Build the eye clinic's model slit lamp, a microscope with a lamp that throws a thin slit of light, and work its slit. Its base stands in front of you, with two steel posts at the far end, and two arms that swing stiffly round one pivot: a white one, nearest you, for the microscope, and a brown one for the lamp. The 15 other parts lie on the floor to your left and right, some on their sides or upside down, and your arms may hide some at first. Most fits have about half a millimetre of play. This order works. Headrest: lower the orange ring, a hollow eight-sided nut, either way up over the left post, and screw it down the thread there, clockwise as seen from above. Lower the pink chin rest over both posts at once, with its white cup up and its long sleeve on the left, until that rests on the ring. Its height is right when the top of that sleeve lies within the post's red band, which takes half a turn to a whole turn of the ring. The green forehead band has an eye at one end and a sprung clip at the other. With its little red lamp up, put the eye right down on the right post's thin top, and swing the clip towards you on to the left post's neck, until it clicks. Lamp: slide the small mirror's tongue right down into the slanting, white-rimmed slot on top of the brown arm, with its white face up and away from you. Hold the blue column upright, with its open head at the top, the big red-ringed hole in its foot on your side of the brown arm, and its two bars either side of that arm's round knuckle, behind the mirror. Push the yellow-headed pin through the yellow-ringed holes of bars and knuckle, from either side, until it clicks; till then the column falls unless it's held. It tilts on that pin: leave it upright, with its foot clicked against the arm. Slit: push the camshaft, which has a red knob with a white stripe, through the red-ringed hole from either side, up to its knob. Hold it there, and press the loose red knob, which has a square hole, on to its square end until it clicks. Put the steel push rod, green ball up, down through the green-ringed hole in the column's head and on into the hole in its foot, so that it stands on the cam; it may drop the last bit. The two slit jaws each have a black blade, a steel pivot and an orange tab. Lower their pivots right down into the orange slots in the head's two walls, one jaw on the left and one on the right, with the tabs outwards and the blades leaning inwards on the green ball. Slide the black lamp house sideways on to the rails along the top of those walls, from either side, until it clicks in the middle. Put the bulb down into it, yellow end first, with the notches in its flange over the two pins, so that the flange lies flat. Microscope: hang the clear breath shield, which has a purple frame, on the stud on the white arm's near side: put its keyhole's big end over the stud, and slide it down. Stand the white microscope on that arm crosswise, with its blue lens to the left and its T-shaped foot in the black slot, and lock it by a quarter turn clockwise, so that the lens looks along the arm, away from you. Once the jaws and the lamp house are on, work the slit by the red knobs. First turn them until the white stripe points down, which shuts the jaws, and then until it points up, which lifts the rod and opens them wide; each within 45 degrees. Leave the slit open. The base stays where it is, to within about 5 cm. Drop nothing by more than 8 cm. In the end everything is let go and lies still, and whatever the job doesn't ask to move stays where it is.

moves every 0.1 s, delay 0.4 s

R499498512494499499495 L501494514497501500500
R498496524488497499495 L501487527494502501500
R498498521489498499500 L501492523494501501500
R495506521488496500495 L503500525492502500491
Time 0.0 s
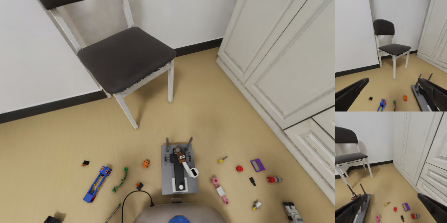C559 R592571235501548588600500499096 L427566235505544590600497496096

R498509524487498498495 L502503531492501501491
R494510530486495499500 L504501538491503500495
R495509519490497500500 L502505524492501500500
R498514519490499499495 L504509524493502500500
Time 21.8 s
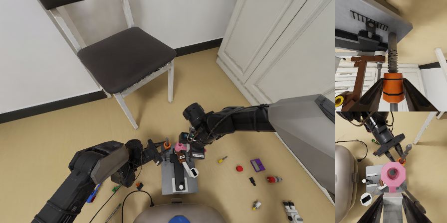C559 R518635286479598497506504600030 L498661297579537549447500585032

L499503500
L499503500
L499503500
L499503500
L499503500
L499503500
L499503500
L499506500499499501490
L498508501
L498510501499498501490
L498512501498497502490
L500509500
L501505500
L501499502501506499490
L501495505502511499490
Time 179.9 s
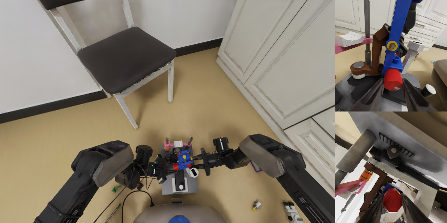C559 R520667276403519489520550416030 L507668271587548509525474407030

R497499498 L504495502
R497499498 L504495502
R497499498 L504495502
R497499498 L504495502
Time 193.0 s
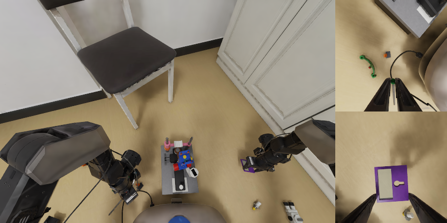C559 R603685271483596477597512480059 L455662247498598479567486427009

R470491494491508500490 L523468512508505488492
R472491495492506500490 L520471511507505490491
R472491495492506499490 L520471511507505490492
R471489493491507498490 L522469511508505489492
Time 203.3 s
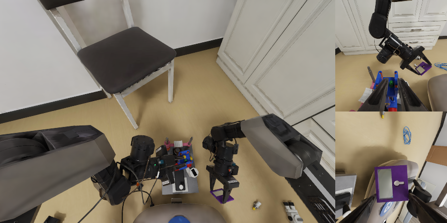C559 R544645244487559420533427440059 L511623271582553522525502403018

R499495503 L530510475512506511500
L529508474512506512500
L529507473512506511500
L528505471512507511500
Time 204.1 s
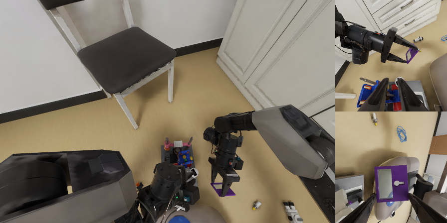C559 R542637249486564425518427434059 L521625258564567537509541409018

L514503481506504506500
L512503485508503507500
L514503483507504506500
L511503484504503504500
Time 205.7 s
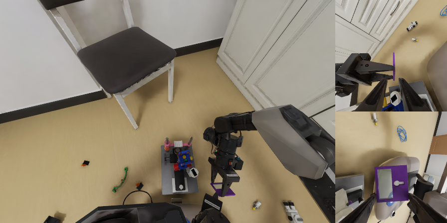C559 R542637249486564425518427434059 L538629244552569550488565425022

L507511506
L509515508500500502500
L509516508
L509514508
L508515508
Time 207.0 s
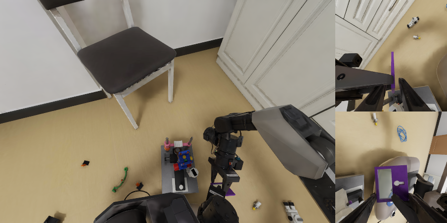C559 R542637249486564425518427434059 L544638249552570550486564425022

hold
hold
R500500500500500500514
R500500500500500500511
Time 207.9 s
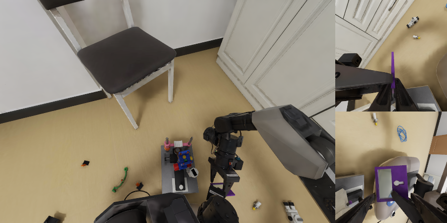C559 R542637249486564425518427434069 L544638249551570550486564425005

R504498508
R505496511
R504494511
R507492512 L495496501498497497496
R509490513499500499500 L489491502495495494496
R521491503499498499500 L485502502492493493496
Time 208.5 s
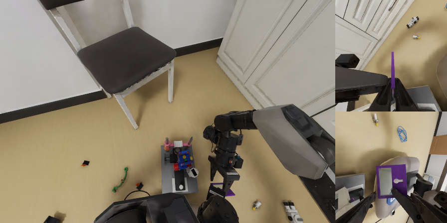C559 R542635251485565425519427434069 L544638249552570550486564425005

R531495493499495499500 L485510505490491492496
R535493482496495498500 L484516505488490492496
R532491479495496498500 L483517505488490493496
R519493487497498499500 L484514506489491493496
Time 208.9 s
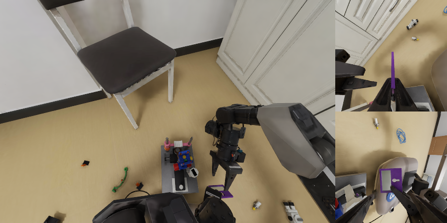C559 R544631255486564424520427434069 L541639247553570547491560421005

R508497496 L484514505488491492496
R503500501 L484514505488490492496
R502501501 L484514505488490493496
R502501501 L485514504488490493496
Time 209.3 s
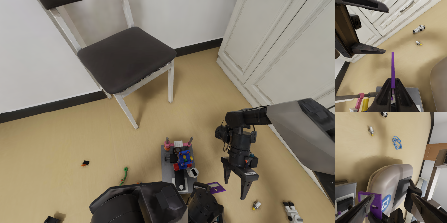C559 R555629248493560420523423440069 L536642250556571544510546412005

R502501501 L485514504488490493496
R502501501 L485515505488490493496
L484516505488490494496
L487518506490492495496
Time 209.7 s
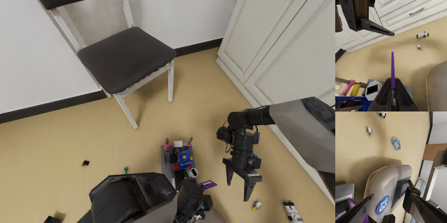C559 R556629247493560420523423440069 L531647251559571539527528408005

L491518505492494496496
L494518504494495498496
L496513503496496499496
L499510503
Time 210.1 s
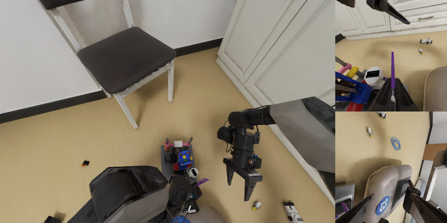C559 R556629248493560420523423440069 L526653253561571534541508409005

L501508503
L502508503
L501508503
L501508503
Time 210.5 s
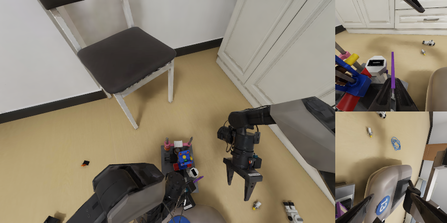C559 R556629248493560420523423440069 L524658255562571533547500412005

L501508503
L501505502
L500503500
hold
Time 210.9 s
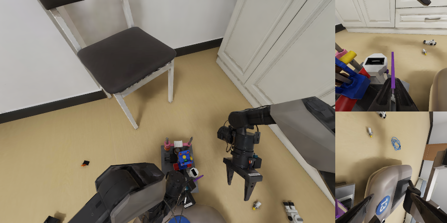C559 R556629248493560420523423440069 L524661256562571533547500412005

hold
hold
hold
L500497505501500499496
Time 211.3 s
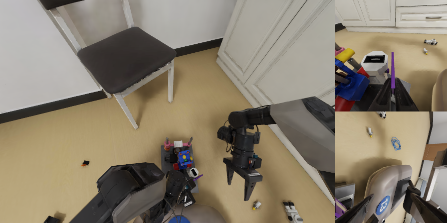C559 R556629248493560420523423440069 L525662256562572533548499412005

L500494510502500498496
L499495510
L498497508
L499497506
L499497506
L498498506
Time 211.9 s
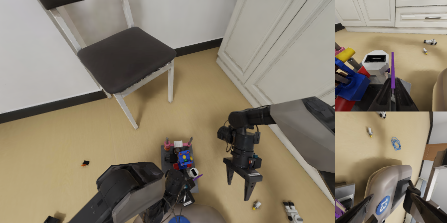C559 R556629248493560420523423440069 L524663257562571532547499412005

L496500507
L496499507
L497499506
L497499506
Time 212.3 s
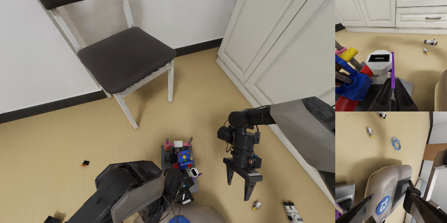C559 R556629248493560420523423440069 L524663258563571532547499412005

L497499506
L497499506
L497499506
L497499506
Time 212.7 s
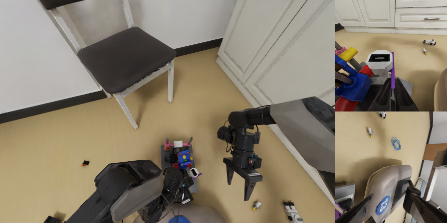C559 R556629248493560420523423440069 L524663258564571531546498411005

L497499506
L497499505
L497499505
L498499505
L498499505
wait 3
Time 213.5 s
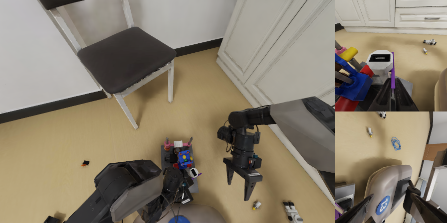C559 R556629248493560420523423440069 L523663259563571532546499411005

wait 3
L500503497499500500496
L500506495498500501496
L499508494
L499509494
L499510494
L499510494
L499510494
L499510494
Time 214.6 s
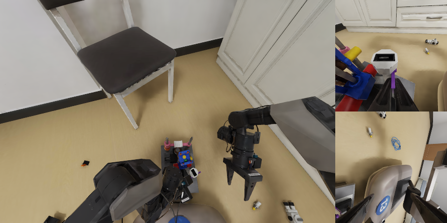C559 R556629248493560420523423440069 L523663260562571533547499412005

L500509496
L500508497
L499507496
L499505496
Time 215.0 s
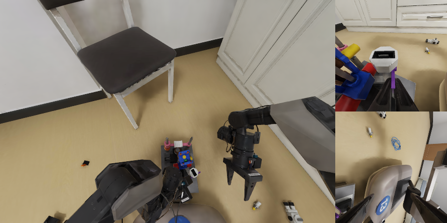C559 R556629248493560420523423440069 L523665260562571533547499412005

L499505496
L499505496
L499505496
L499505496
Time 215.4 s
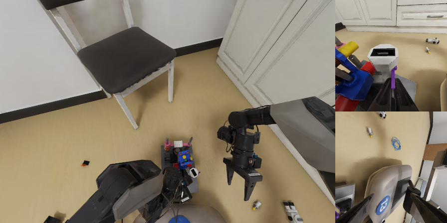C559 R556629248493560420523423440069 L523666260562571533547499412005

L500503497
L500502499
hold
L500501499500500500514
L499501499500500500513
L500501497500501500509
L502500494
L502500494
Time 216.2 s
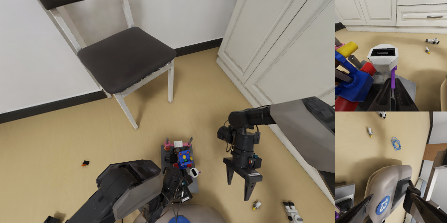C559 R556629248493560420523423440069 L523666260562571533547499412006

L503499496
R508512502502498505500 L496488496500501499500
R516525504504497510500 L489476497501500498500
R515521502503500506500 L490480498
R517522501503500505500 L485480504500496499500
R520525503505498510500 L473484500497493501500
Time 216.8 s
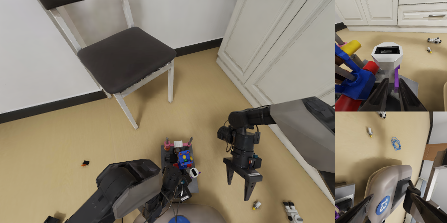C559 R556629248492561421525424440069 L522666260562571533548500412016

R517522503504499508500 L473488499497494502500
R523522502504499506500 L475495504496492502505
R524525503507496509500 L474501506495489502505
R522522501506498507500 L476503506495490503500
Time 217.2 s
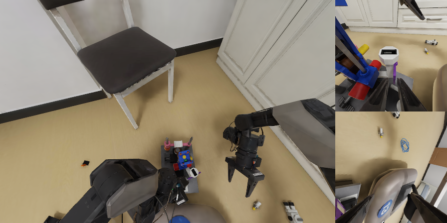C559 R562638250487565425537433436069 L516660257561571534550498413016

R525522500505498506500 L476506503494490503500
R527524500507496508500 L475507503493489503500
R525522499506497506500 L476508502494491503500
R527520497505497505500 L476509500494491503505
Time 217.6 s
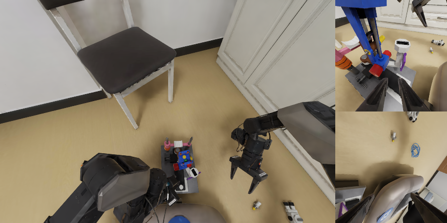C559 R570647253483570431549445432069 L506660258555576536560494420021

R529521498507495506500 L474512498493489503505
R526519497506497505500 L476512498494490503500
R528518495506496505495 L476510499495490503500
R530520495508494506495 L475510499494489503500
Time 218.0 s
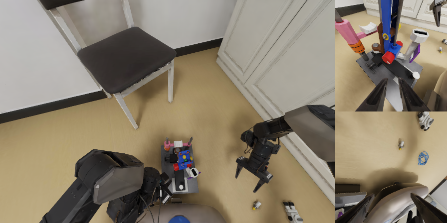C559 R579655254479575437559458431069 L497663259547580536571490430022

R528517495507496504500 L478509499494490503500
R529516493506496503500 L477508501495490503500
R531517493508493504500 L476508500495488503500
R529515492507495503500 L477507499495489503500
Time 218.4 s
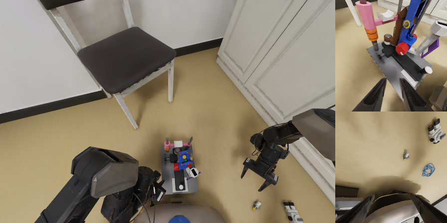C559 R589663254478580444569472433066 L488666259539584536581487443025

R530514490506495503500 L478508498495490503500
R532514489507493503500 L476508498495489503500
R529513490506495502500 L478507498496490503500
R529512488506494502500 L477507497496489503500
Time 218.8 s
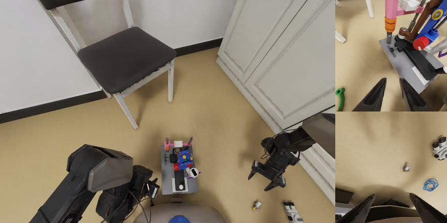C559 R600669253478585451576484438065 L479669260531588536589486457025

R532512487508492502500 L475508497495488503500
R528510487506494501500 L477507497495490503500
R529509485505494501500 L477506496496489503500
R531510485507491501500 L476506496496487503500
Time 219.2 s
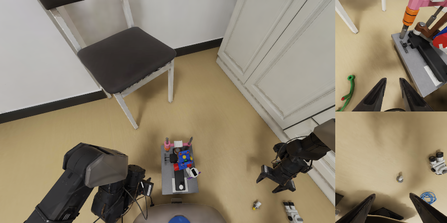C559 R612674251480589458584494446065 L471672260523591535595487472025

R528509485506493500500 L479506496497490502500
R528507482505494499500 L478506496497490502500
R530508481506491499500 L476507494496487503500
R527506482505493499500 L478506495496489503500
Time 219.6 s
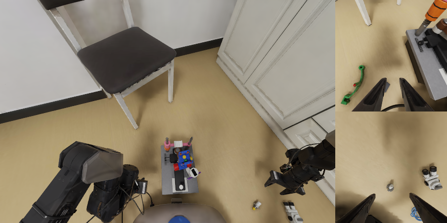C559 R623678248483592466591501458065 L462675259514593533599489489025

R527506480504493499500 L479506495497490503500
R529507479505490499500 L477507496497487503500
R525506481504492499500 L479506496498489503500
R524505479503493498500 L480507495498490503500
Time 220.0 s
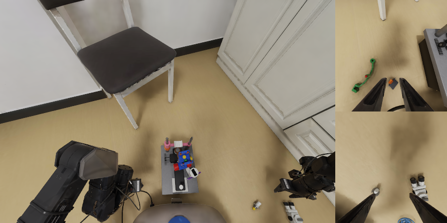C559 R635681243488595473596504471065 L454677258506595531599491506025

R522505480503492498500 L481507495498490502500
R520505481503494498500 L481507495497490502500
R514504484502496499500 L486505496498493502500
R508508488501498499500 L491508498499496501500
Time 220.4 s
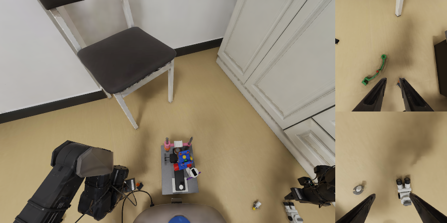C559 R646683238493597478599504486065 L446679256498596528598495521025

R505511492500499499500 L495511499
R502512493 L495512499499498501500
R503510495500498500500 L497511498
R503509496 L497509499499498500500
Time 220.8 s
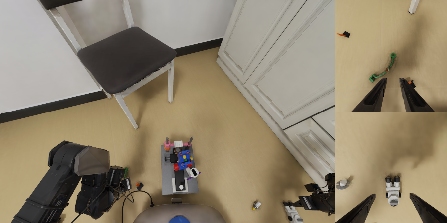C559 R653685233498598482600501495065 L440682255493596526595498532025

R503508496500499499500 L497508499
R503508496 L497508499
R502508496500499500500 L497508499500499500500
R502506497 L498506498
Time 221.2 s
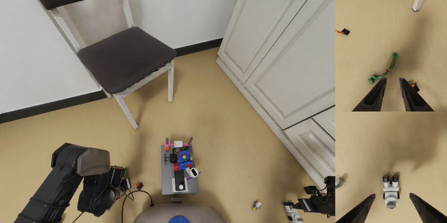C559 R654688231499598482600501497065 L438685255492596525594499535025

R500503497 L499503498
R500501498
hold
hold
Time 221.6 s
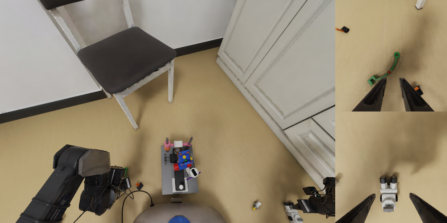C559 R655691230500598483600500499065 L437688255491596525593499536025

hold
R492506494 L498505502499499500500
R485512489500499501500 L495510503
R485520488 L493512504
R490526489 L492513502499499500500
R494523494 L494515501
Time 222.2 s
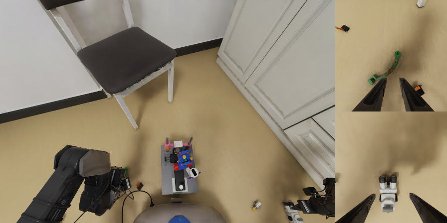C559 R656692230500599483600500499065 L437689255491597524593499537025

R495517494499500501500 L496516501
R496514496 L498517501
R497513498 L498518501
R498509499 L498513500
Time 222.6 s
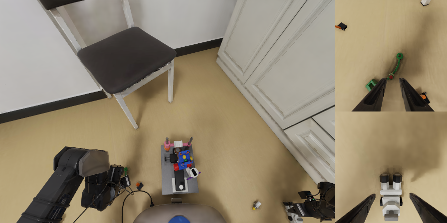C559 R653698226500599483600500499065 L435693257491597524592499539025

R499506499500500500500 L499508498
R500503501 L500504498
hold
R499500501500500500464 L500500499499500500474
